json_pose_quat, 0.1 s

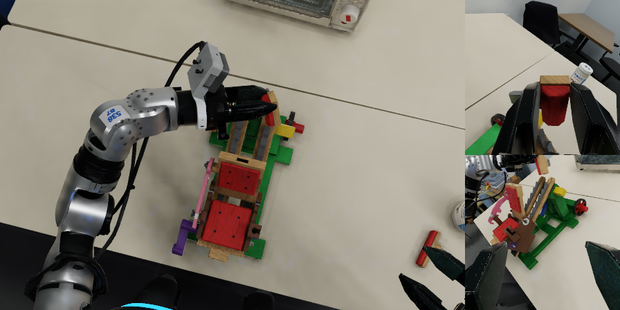R 206 -272 224, 53 82 -24, 68 -57 -45, 61. L 387 -34 216, 37 -92 -15, -80 -40 44, 23. Camera 143 -40 808, 25 6 -97, 23 -97 0
{"right": {"position": [0.206, -0.272, 0.224], "rotation": [0.416, -0.761, -0.201, -0.455], "gripper": 0.061}, "left": {"position": [0.387, -0.034, 0.216], "rotation": [0.480, 0.708, -0.268, 0.443], "gripper": 0.023}}

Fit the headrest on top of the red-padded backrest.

{"right": {"gripper": 0.060}, "left": {"position": [0.366, -0.053, 0.244], "rotation": [0.570, 0.654, -0.241, 0.435], "gripper": 0.000}}
